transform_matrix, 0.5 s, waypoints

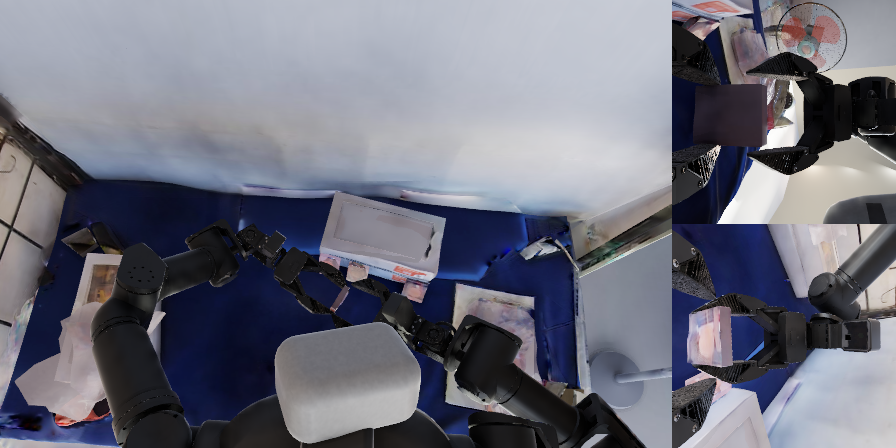R 309 -3 201, 43 75 -50, 86 -50 0, 78. L 312 3 165, -50 -85 -17, -86 50 -1, 55. Camera 66 7 1240, 38 1 -93, 5 -100 1
right matrix: 0.257 0.864 0.433 0.309 0.434 -0.504 0.747 -0.003 0.864 -0.004 -0.504 0.201; gripper: 0.078
left matrix: -0.092 -0.864 -0.495 0.312 -0.145 0.504 -0.852 0.003 0.985 -0.006 -0.172 0.165; gripper: 0.055

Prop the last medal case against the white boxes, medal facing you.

right matrix: 0.254 0.864 0.435 0.310 0.429 -0.503 0.750 -0.001 0.867 -0.004 -0.499 0.200; gripper: 0.014
left matrix: -0.090 -0.864 -0.495 0.312 -0.145 0.503 -0.852 0.003 0.985 -0.005 -0.171 0.165; gripper: 0.015
